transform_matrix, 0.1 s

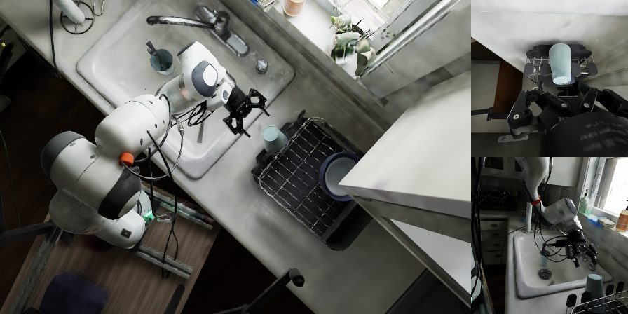R 440 -299 364, -26 -81 -52, 96 -30 -2, 88. Camera 274 -294 1629, 3 2 -100, 42 -91 0
matrix: 0.136 0.955 -0.263 0.440 0.503 -0.295 -0.812 -0.299 -0.853 -0.021 -0.521 0.364; gripper: 0.088

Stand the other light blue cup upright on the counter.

matrix: 0.153 0.959 -0.241 0.450 0.474 -0.285 -0.833 -0.308 -0.867 0.013 -0.498 0.357
